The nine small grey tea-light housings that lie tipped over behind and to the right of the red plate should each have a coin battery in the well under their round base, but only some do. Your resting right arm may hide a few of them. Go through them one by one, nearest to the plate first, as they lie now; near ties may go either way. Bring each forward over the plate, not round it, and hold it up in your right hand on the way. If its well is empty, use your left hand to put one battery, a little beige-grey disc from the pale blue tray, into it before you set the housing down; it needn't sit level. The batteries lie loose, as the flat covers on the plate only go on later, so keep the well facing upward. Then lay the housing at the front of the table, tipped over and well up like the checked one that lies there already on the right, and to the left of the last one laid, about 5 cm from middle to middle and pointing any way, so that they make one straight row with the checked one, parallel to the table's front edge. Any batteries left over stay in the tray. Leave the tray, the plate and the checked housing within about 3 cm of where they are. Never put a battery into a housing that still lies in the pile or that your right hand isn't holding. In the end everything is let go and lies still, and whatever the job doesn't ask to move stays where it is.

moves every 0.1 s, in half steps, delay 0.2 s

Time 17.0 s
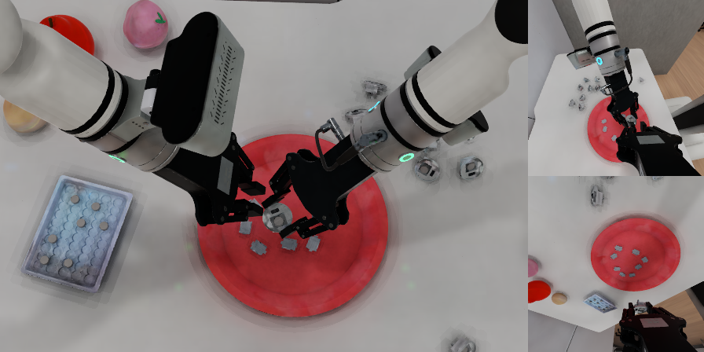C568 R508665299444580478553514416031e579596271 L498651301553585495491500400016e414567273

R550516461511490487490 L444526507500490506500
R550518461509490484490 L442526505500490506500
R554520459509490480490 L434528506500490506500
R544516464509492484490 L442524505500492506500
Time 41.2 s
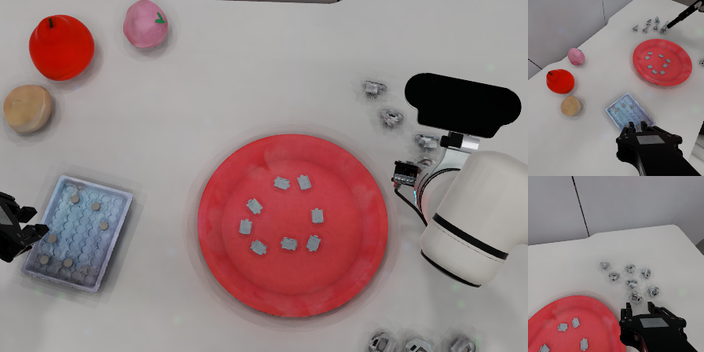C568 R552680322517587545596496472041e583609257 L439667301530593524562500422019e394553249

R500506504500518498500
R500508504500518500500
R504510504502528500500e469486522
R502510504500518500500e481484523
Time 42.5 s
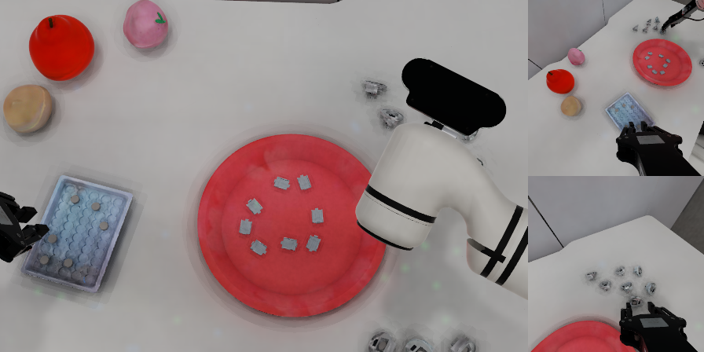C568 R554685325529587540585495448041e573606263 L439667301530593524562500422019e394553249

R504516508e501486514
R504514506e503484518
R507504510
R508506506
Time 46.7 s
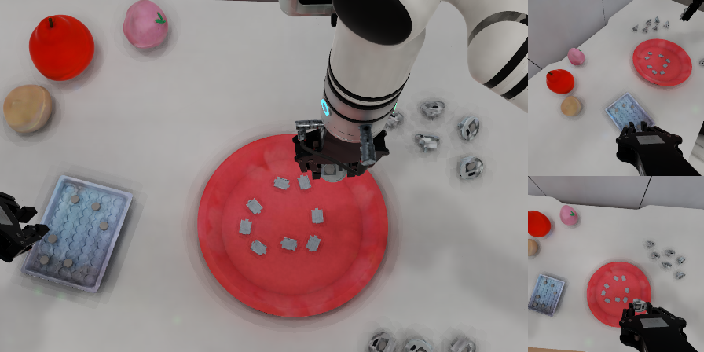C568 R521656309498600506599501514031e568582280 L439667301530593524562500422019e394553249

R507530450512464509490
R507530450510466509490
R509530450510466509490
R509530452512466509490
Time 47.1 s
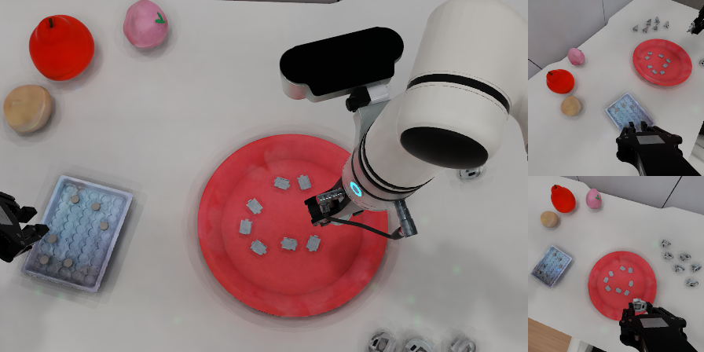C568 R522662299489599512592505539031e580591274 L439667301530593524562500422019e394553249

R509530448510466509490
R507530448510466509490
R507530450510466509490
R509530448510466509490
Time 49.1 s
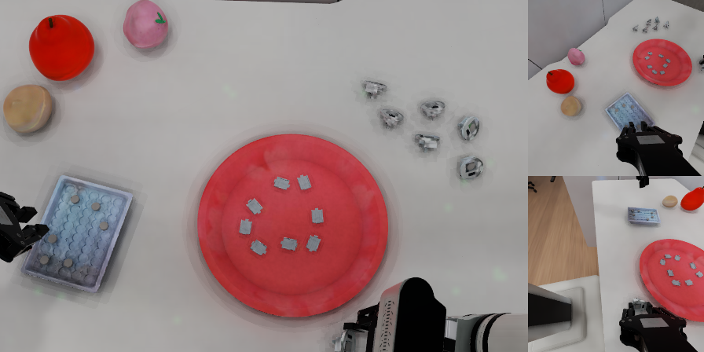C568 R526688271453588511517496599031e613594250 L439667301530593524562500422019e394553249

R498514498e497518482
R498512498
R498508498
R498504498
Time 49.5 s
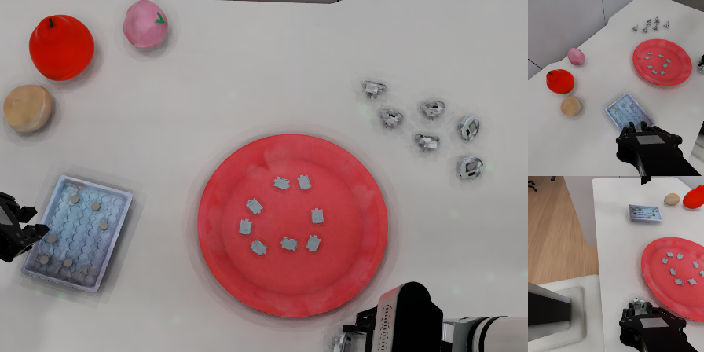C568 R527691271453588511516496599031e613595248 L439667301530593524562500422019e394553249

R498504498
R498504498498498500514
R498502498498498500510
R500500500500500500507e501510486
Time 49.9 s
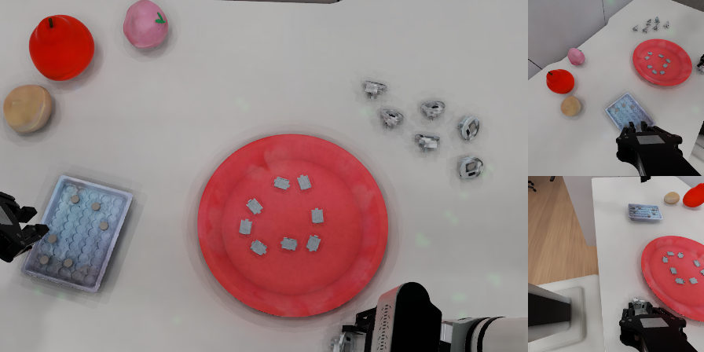C568 R526691270453588511516497599033e613596248 L439667301530593524562500422019e394553249

Re501510482
R498500496
R496498498
hold
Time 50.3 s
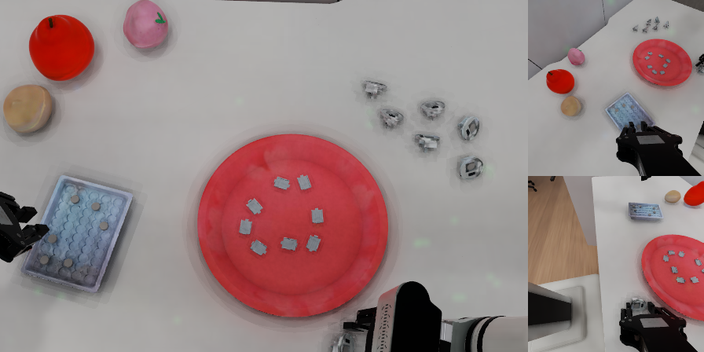C568 R527692271453588511517497599040e612597247 L439667301530593524562500422019e394553249

hold
hold
hold
hold
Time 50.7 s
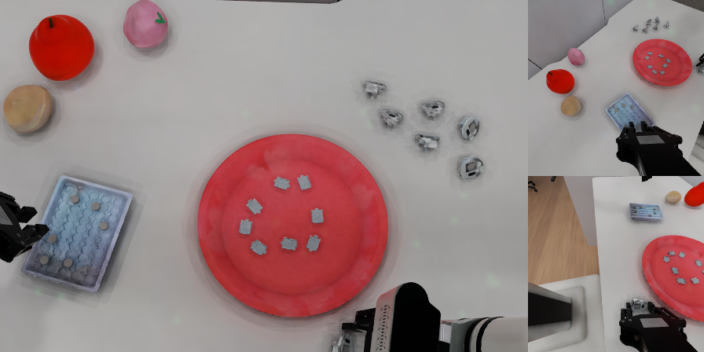C568 R526691270453588511516497599040e613597247 L439667301530593524562500422019e394553249

hold
R508476498 L504508506498494502500
R516452497 L509518513496490504500
R523442515500508500500 L519520521498492504500
R526446529500518500500 L521520523498490504500
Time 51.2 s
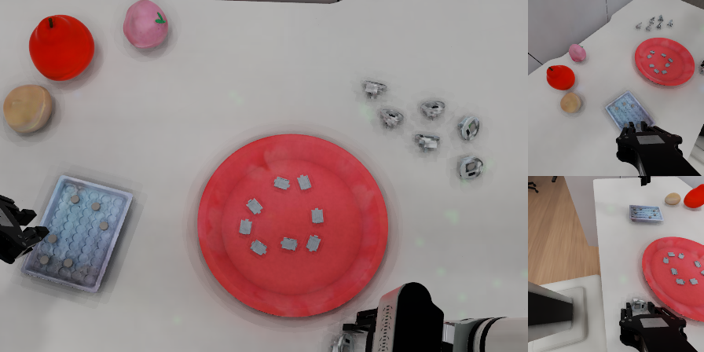C568 R527687270453588510516497599040e614595246 L440669301527594522566499425019e396554251

R525460551502524500500 L517520519498490506500
R523474561500528498500 L517520519498490506500e513530519
R515486547500520498500 L513512513e504530504
R509492549500518500500e497492516 L506520500496494502500
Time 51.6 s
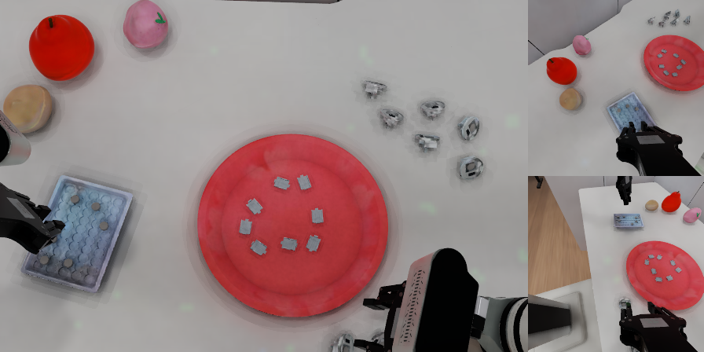C568 R532678279455588518533498594040e618591247 L443673306522595523573500431019e399556257

R513496561498524502500e493494520 L502526500494488504500
R511496555502518500500 L508518504496492504500
R511498555500520498500 L510514507496494504500
R511500563498526500500 L506516508496488504500e512528509
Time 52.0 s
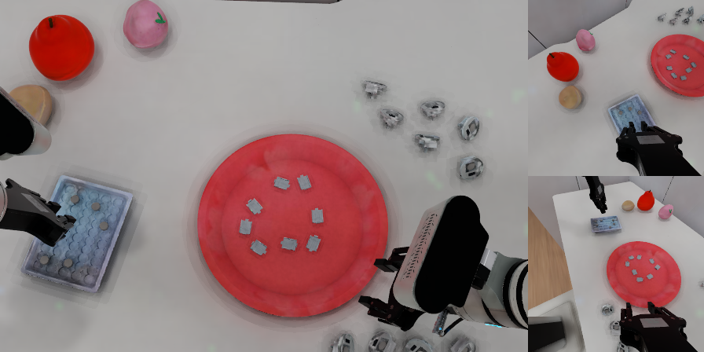C568 R534677289457587524545498589040e616590249 L444677306519596521577499436019e401561259

R509498555502520500500 L506514506498492504500e506526504
R509500551500520500500 L502518496496492504500
R511500563498526500500 L500520498494488504500
R509500555500520500500 L504512502496492504500
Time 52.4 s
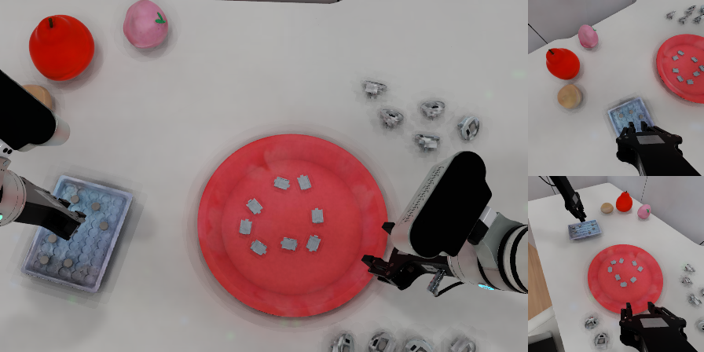C568 R535676299461588529558499581040e614592251 L445680307515597520581500442019e403565262

R509500551500520500500 L506510504498494504500
R512500565500528500500 L504514504496492504500
R507498548500518500500 L502510502
R506500540500518500500e483500521 L504510502
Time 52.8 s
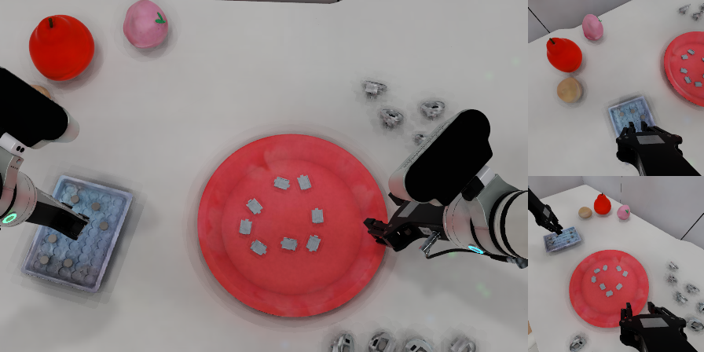C568 R538676312467588535572499569040e610594254 L445683308511598518585500447019e405567264

R511502551498528500500 L502512502
R511502559500532498500 L504514502
R509502555500532500500 L504512504e502518496
R505502546500530500500 L502506502e498514494
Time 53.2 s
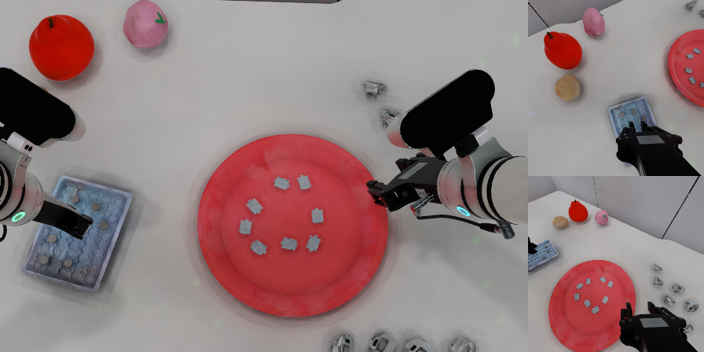C568 R540676322474588540583499555040e605595258 L446685308511598517585500448019e406570264

R508504544498532500500 L498506494
R504506538498532500500 L496504496
R506506536500532500500
R504508530500530500500
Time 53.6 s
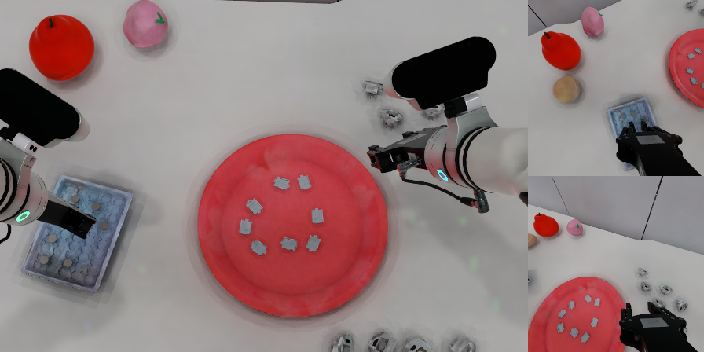C568 R541676331484588545594500534040e598598262 L446686309511598518585500448019e407571264

R504510528498530500500
R503512524498532502500
R503512524500532500500
R503514518498532500500
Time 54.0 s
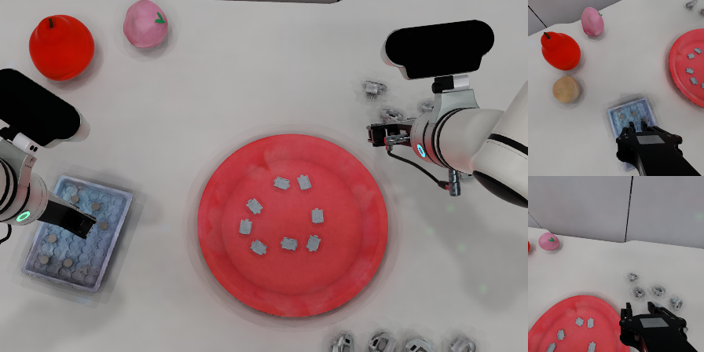C568 R542678337494588547599501512040e589600264 L446686309511598518585500448019e407571264

R501514514498532500500
R501514512498532500500
R500514508498528500500
R502508506500518500500
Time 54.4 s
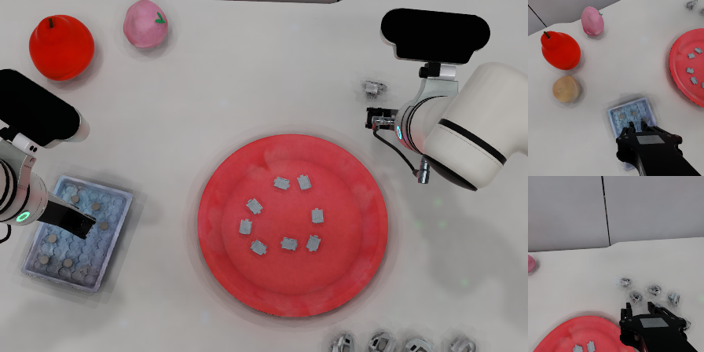C568 R543681340504588546599501488040e580601267 L446686308511598518585500448019e407571264

R502510504500518500500e477488515
R504512506500524500500e467484518
R504510506500514498500
R502512504
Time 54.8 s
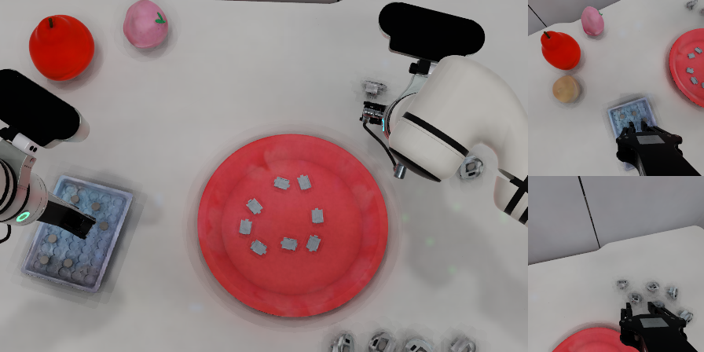C568 R544683341511589545596502472040e574600269 L446686308511598518585500448019e407571264

R502508504
hold
hold
hold
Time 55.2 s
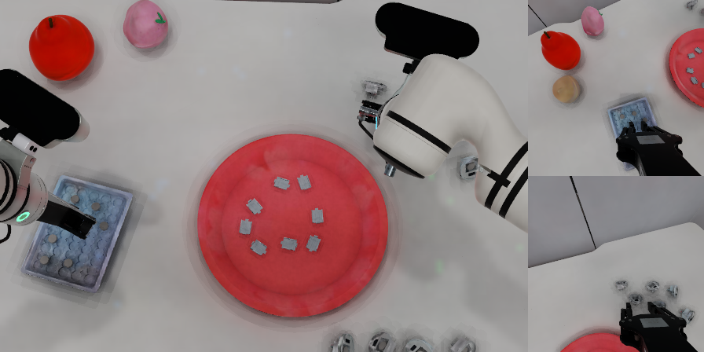C568 R544684342512589545595502470040e571599270 L446686308511598518585500448019e407572264

hold
R502502502 L504502506
R502506504 L509506515
R502508506500502500500 L515506521
R502508506 L517504521
R502508506 L515506521
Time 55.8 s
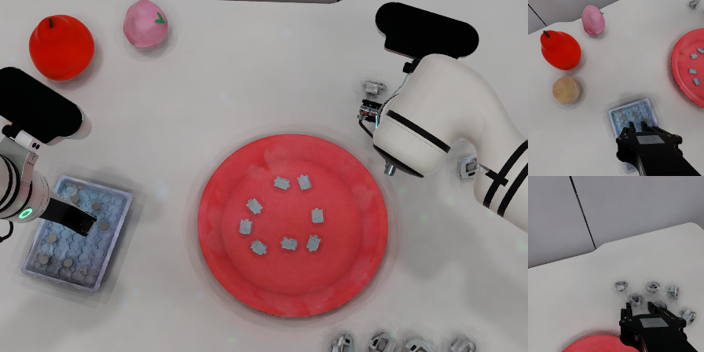C568 R544685343513589545595501470040e571599270 L447687310510598517586500448019e408573265

R502510504e495488510 L515506521
R502510504e495486512 L515506517
R506506508 L513508513
R508506508 L508508508
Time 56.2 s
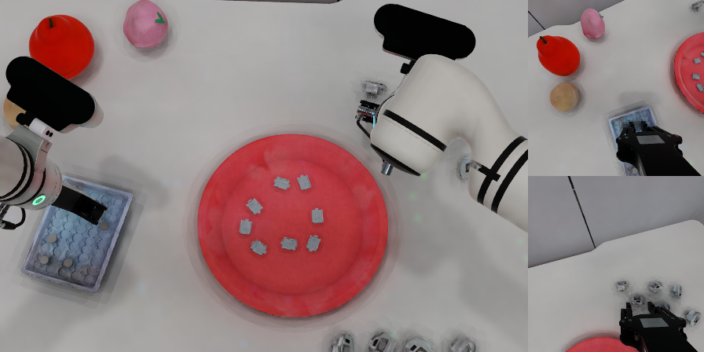C568 R544687343512589544595502470040e570598271 L449688314511598517585500448019e411575267

R504508506 L506504504
R502510504 L504502504
R500510504 L504502504
R500512504 L504502502
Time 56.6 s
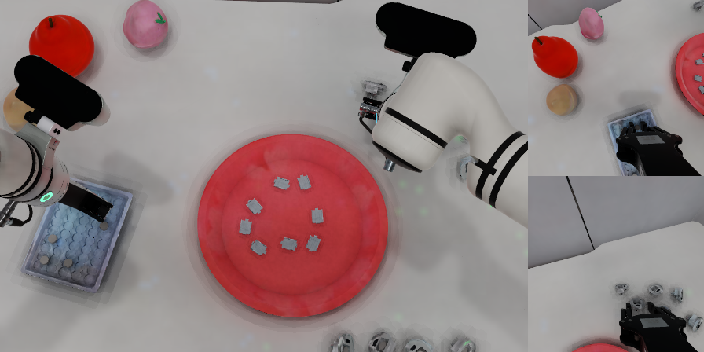C568 R545689345513588545595501470040e568597271 L449690315511598517585500448019e412576268

R500512504 L504502502
R502512504e488490507
R502510504e488488507 L502502502
R506502506500502498478 L502502502502500500481
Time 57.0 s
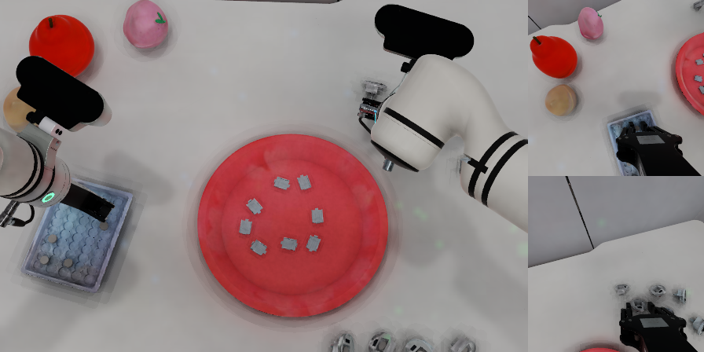C568 R544691345512589544595502469040e566597272 L450690315511598517585500448019e413576268

R504500504500502498478 L502502502502500500481
R498502500500500500486 L500502500500500500491
R500502498500500502488 L500500500500500500492
R502500500500500500488 L500500500500500500492
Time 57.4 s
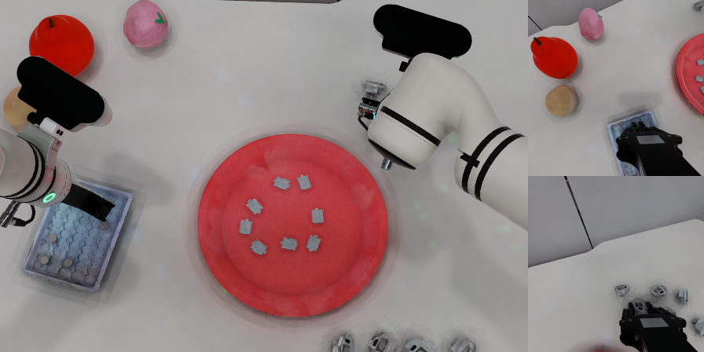C568 R545691346514589544595501469031e565596272 L450690315511598518585500448009e413576268

R500502500500500500488 L500500500500500500492
R500502498
hold
hold
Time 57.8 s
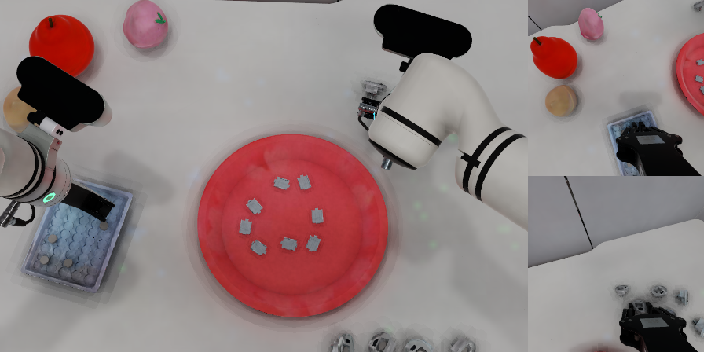C568 R545691347513588545595501469031e565596272 L450690315511598518585500448009e413576268

hold
hold
R498478496 L502478500
R494456494 L506456500
R488446493504492502490 L520442503504508498492
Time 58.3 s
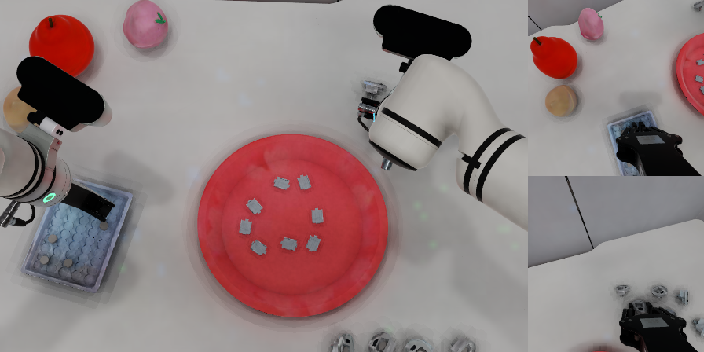C568 R545691345513589544595501469031e567596272 L451690314511598517585499448009e412575268

R483448485508486502490 L532442502504514498492
R479456477514476505490 L544450498504514498492
R471462474516470507490 L552454501504514498492
R474470467516468509490 L558460499504516498492
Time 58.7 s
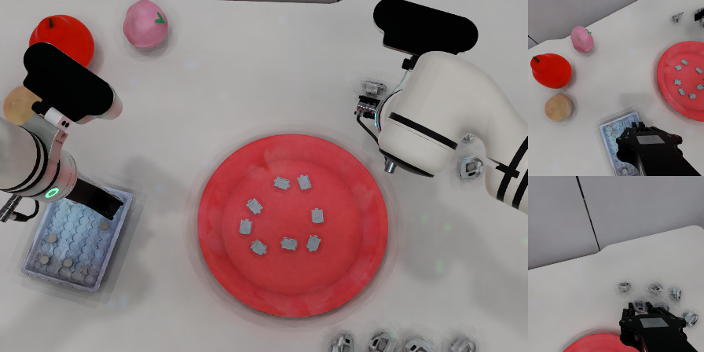C568 R540681342507587550598505478031e577596271 L458679313514597518582499442009e411570269

R470470468516468509490 L560462499506516496492
R470476464516468507490 L562466497506516496492
R466476464518468507490 L562468495504516498492
R466480460516468509490 L564468496504516498492
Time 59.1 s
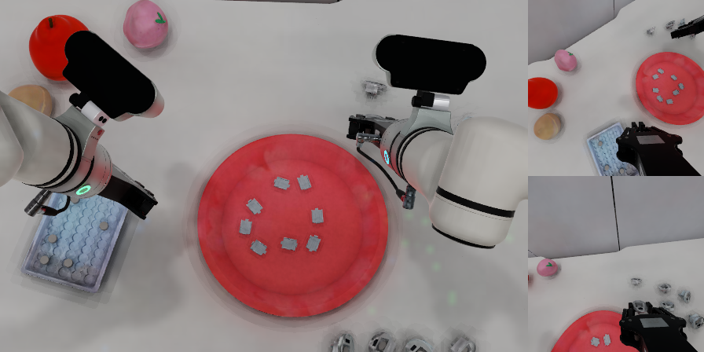C568 R535676336492582557599511499031e589598267 L468673312518597518575498434009e413567272

R464480462516468509490 L562470495504516496492
R468482464516468507490 L554474495504516496492
R468482462516468507490 L550476495504516496492
R472484466516468507490 L546478497504518496492
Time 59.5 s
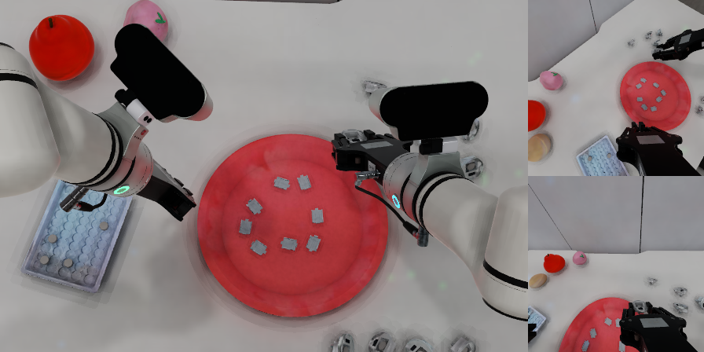C568 R526671327471573562595516526031e600599259 L482667310522596518567499426009e418565276

R474486469516468509490 L544480496504518496492
R477486473516468509490 L540482496502516496492
R479488473516468507490e531488478 L538482496502516496492
R483490477518468505490 L534484498504514496492
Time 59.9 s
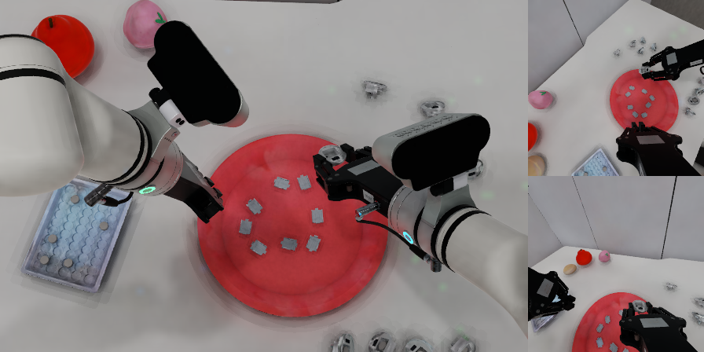C568 R520668320452563561585518549031e607598253 L490663308527595517557499418009e421564278

R487494479516468505490 L532484498504514496492
R489494481516470507490 L528486498504516496492
R491492487518470507490 L526486499504516496492
R491494485516470507490 L524488499502514496492
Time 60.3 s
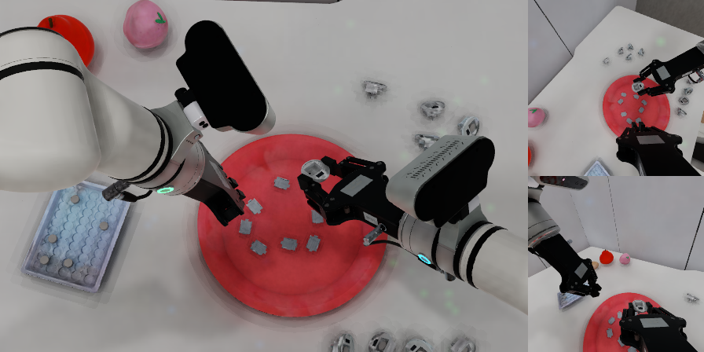C568 R515666315435553555571514569031e611598248 L496661308531594516548500412009e423564279

R489494487516470507490 L524488501502514496492
R491496489516468507490 L520490501502508498492
R493498490514470507490 L518490501
R496500496508482504490 L512492501
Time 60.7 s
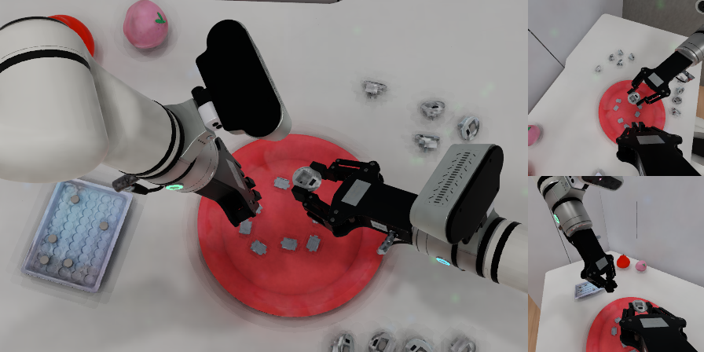C568 R513664312421544544552509585031e611600244 L500659307534593515540500408009e424563279

R492496494510482505490 L510494501
R490494491514472507490 L512494501
R492496492512474507490 L514492501
R492496496510480505490 L514492501
